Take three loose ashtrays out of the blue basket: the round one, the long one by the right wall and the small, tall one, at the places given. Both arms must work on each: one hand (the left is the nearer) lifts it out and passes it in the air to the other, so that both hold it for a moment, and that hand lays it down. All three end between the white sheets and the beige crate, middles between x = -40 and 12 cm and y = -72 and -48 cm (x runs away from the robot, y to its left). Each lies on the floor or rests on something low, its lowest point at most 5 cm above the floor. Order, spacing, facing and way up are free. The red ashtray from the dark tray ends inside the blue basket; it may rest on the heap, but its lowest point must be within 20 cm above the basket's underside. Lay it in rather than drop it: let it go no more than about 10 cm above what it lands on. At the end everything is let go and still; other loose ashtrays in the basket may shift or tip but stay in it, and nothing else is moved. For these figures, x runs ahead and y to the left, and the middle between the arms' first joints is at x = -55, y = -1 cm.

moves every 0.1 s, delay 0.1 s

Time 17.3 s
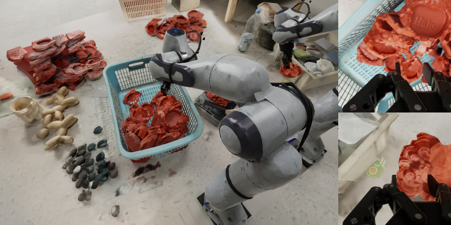C555 R696709482545585473447501415054e684595398 L494690409489599502471499404042e554592305

R525579509498492497490 L460522498500460488500
R516583506498494497490 L465526499500464489500
R510578504498495497490 L475534501500472490500
R508572502499496496490 L482540503500478492500
R507559502499496496490 L491546505501487494500
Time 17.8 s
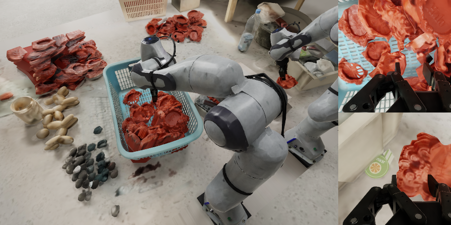C555 R702736484546585474451500413054e682601412 L480698406498600499516499401042e546595313

R507547503500497496490 L496549506502492495500
R507531505500497497490 L501546505502496496500
R507519506501497497490 L502541503501497496500
R507507506501496497490 L503526501501498496500
R507500506501496497490 L502513501501499497500
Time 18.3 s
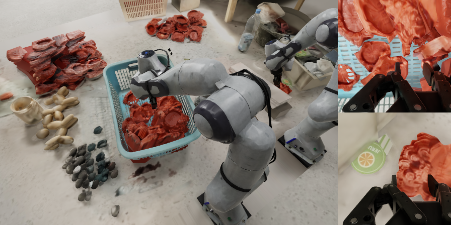C555 R702756484547584473451499413054e679610425 L477716407501600499526499404042e540599320

R506498504501496497490 L502504501502499497500
R507498503500496497490 L502500501502499497500
R507498503500496497490 L502499501502499497500
R507498503500496497490 L502499500502499497500
R505498502500497497490
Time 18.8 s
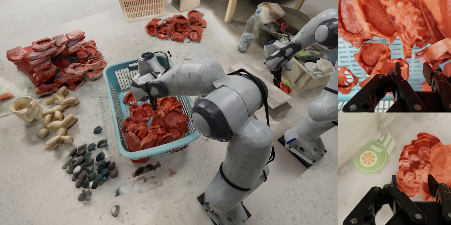C555 R703756485548584474452500412054e679611425 L477718407502600499528499404042e539600322

R503499501
hold
hold
hold
hold
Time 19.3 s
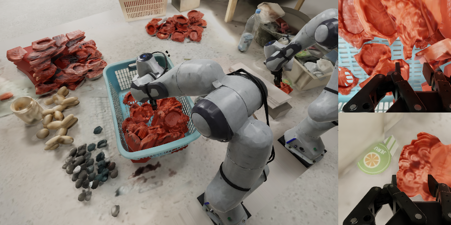C555 R704756485550583475454501411054e679611426 L477718407503600500528500404042e539600322

hold
hold
hold
hold
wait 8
R500500500500500501520 L499505500
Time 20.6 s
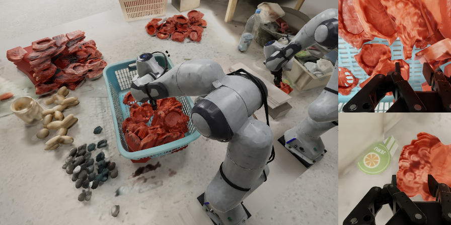C555 R704756485550583475454501411054e679611426 L477718407503600500527499404042e539600322

R500500500500500501520 L498511501499501501500
R500500500500500501520 L495520501499501502495
R500500500500500501515 L491528503499502503495
R497495500 L488533506500502504495
R494490501 L486535507499502504500
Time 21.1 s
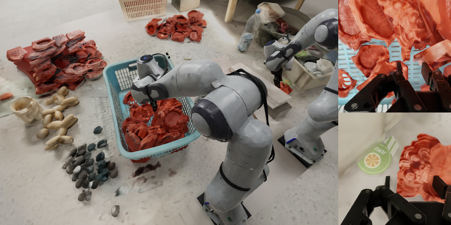C555 R704756485550583475454501411074e679611425 L478721406503600500527499404038e539600322

R489480503 L487531506499502504500
R485470505 L489526506498502503500
R482459503 L491521506499502503500
R481451501 L493518506499501503500
R482457497499501504500 L493515506499501503500
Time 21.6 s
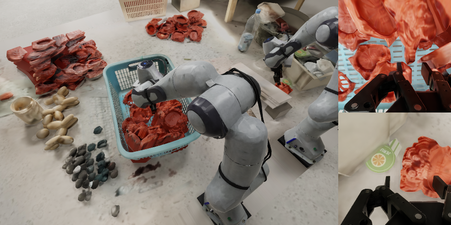C555 R702748488553581476454503411074e678609423 L476728407502600501527500404037e537602325

R483456495499501504500 L493514508499501503500
R484456493499501505500 L493513510498501503500
R485456493498501505500 L493512511498501503500
R484455493498500505500 L493512513498501503500
R485457493499500505500 L493511515498501503500
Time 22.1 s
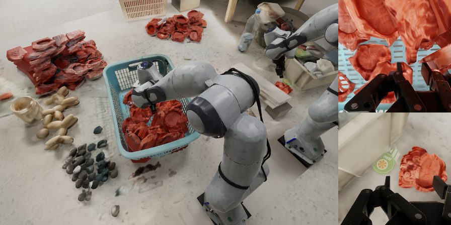C555 R700732489553581476454504411074e680603414 L476729407502600501526500404037e536602326

R485462493499500505500 L493511516498501503500
R486468493499500505500 L493510516498501502500
R487479493498500505500 L493510514
R488483494498500505500 L494510513
R488486494498500505500 L494509513
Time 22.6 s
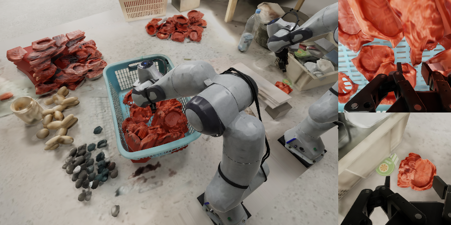C555 R698719489553581477454505411074e681599407 L476729409502600501526500403037e536603327

R489487495498500505500 L494509513
R489487495498500505500 L494508513
R489488494498500505500 L494509513
R489488494498500505500 L495509512
R489491494498500505500 L495509514
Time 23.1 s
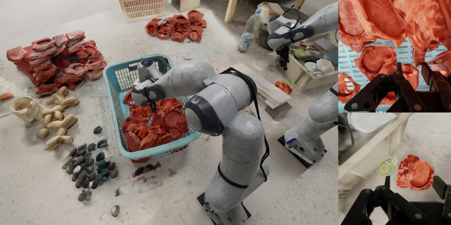C555 R697715489554581476454504411074e681598406 L476729411502600501525500403037e535604328

R489494494498500506500 L495509515
R490497494499500506500 L495510514498499502500
R490498494499500505500 L495510513498499502500
R491498494499500505500 L495510511498499502500
R491498494499500505500 L496510510498499502500
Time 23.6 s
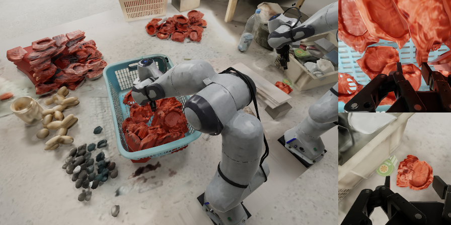C555 R696714489553581476454504411074e681598405 L476729412502600501525501403037e535604328

R493498495499500504500 L496511509498499502500
R496498496499500503500 L496511509498499502500
R499500496 L496511508498499502500
R501501497 L496511507498500502500
R502502498 L497511506
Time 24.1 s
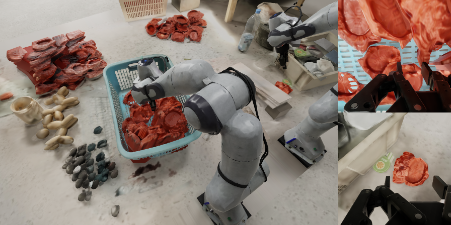C555 R694713488550583475454501411074e682597404 L475729413501600501525501403038e535604329

R502502499 L497511504
L498511503
L498511502
L498511502
L498511502
L497508501
L496505500
L497503495
L498500490498502501500
L501501485498503501500
L504501480498505501500
L504504480498505501500
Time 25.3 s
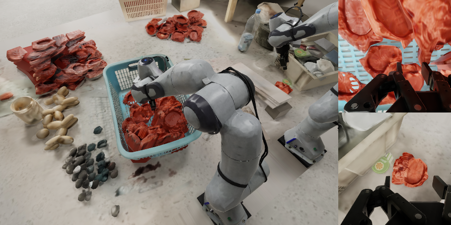C555 R695713487550583475453501411074e682597404 L475729414501600501525501403038e535605329

L504506480498504501500
L503508483498503501500
L502510486499503501500
L501510490
L501510493
L501510496
L500510499
L500510500
L500510503
L500510505
L500510505
L500510505
L500510505
L500510504
L500510504
L500510504
L500510504
L500510504
L500507503
L499505502
L499502498
L499499493
L501500489
L502501485
L502503485
L502506485
L502508486
L502510488
L501510490
L500510493
L500510496
L500510499
L500510500
L500510503
L500510505
L500510505
L500510505
L500510505
L500510505
L501510504
L501510504
L501510504
L501510504
L500507503
L499505502
L499502498
L500499494
L502500490499503501500
L504500486499503501500
L504503486499503501500
L504506486499503501500
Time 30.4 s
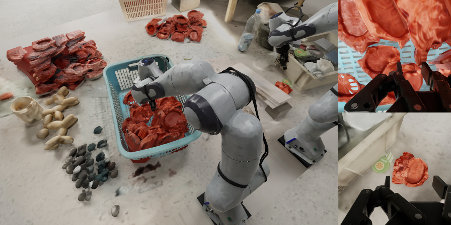C555 R695713488549583475453501411074e682597404 L475729413501600500522500403038e535604329

L504508487499503501500
L503510488
L502510490
L502510493
L501510496
L501510499
L501510500
L501510502
L501510504
L501510504
L501510504
L501510504
L501510504
L501510504
L501510504
L501510504
L501510504
L500507503
L500505502
L500502498
L500499494
L502500490
L503500486
L503503486
L503506486
L503508487
L503510488
L502510491
L501510493
L501510496
L501510499
L501510500
L501510502
L501510504
L501510504
L501510504
L501510504
L501510504
L501510504
L501510504
L501510504
L501510504
L500507503
L500503502
L499499500
L498494498
L497493495
L495492492
L493493489
L492494487
L493497488
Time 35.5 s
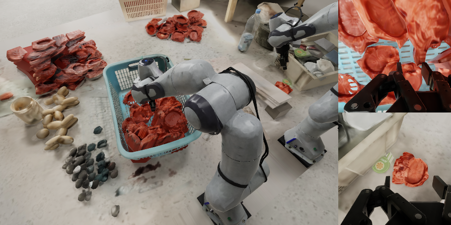C555 R695713488550583475454501411074e682597404 L475729412500600500522500402038e535604329

L495501489
L498504490
L499507492
L498506493
L498505496
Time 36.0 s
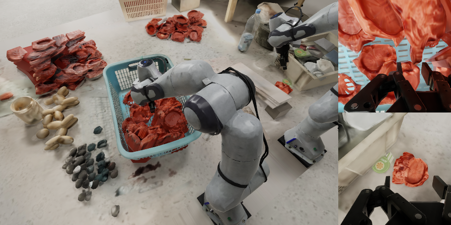C555 R695713488550583475454501411074e682597404 L474730410501600499522499402038e535604329

L498505498
L500504499
L503504501
L504503501
L504502502
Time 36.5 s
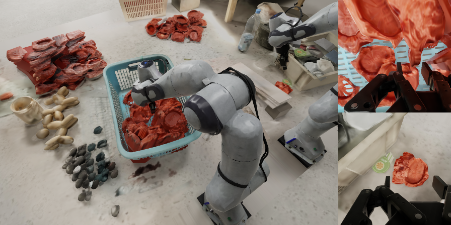C555 R695713488550583475454501411074e682597404 L475731410501600498521498402038e535604329

L502502501
hold
hold
hold
L499501501
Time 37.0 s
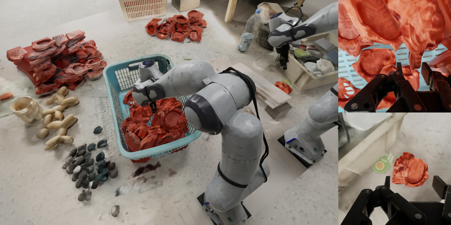C555 R695713488550583475454501411074e682597404 L476731410501600499521498402038e535604329

L499501502
L499500503
L498500505
L498500507
L498500509
L497500510
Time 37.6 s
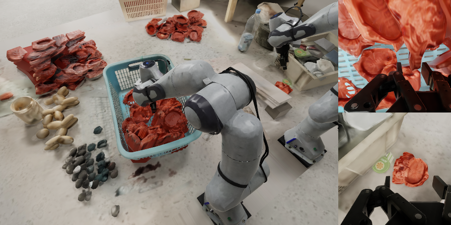C555 R695713488550583475454501411074e682597404 L476731411500600499520499402038e535604329

L496500510
L496501509
L497501507
L497501506
L497501505
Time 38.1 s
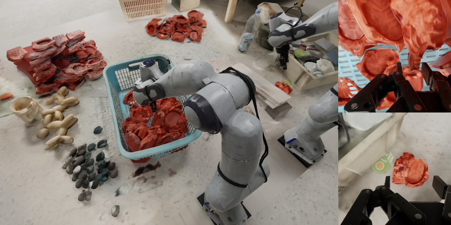C555 R695713488550583475454501411074e682597404 L476731412500600500520500402038e535605330

L497500505
L497501504
L498501503
hold
hold
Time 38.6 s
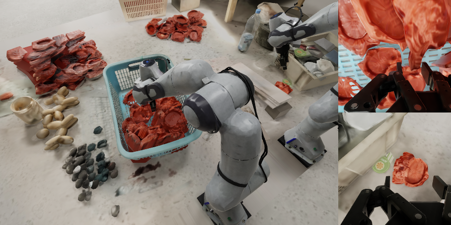C555 R695713488550583475454501411074e682597404 L475731414500600500519500402038e535605331

hold
L501499499
L501499499
L501499499
L501499499
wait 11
L502499498500502497500
L504499498501505494500
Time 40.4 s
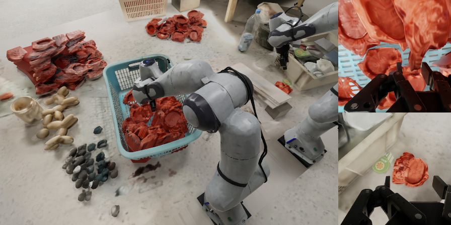C555 R695713488550583475454501411074e682597404 L475732414500600499520499402038e534606331

L505499497502508490505
L506499498503511487505
L504502499503509488505
L503505501503507490500
L502508504503504493500
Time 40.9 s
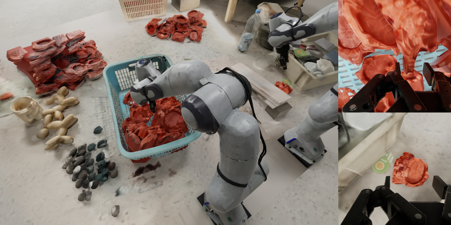C555 R695713488550583475454501411074e682597404 L477731411509600498511497401043e533606330

L503510506503503495500
L502510506503502496500
L502508506503501496500
L501507506503501496460
L501507505503501496460
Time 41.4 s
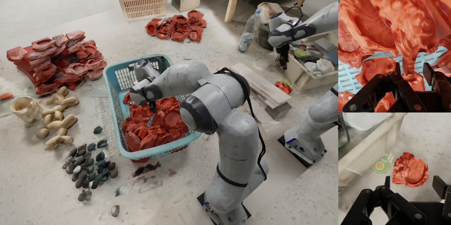C555 R695713488550583475454501411074e682597404 L478732411511599498508497400042e532606330

L501507505503501497460
L499506504502500497471
L499506504502500498471
L499505504501500499471
L499505504
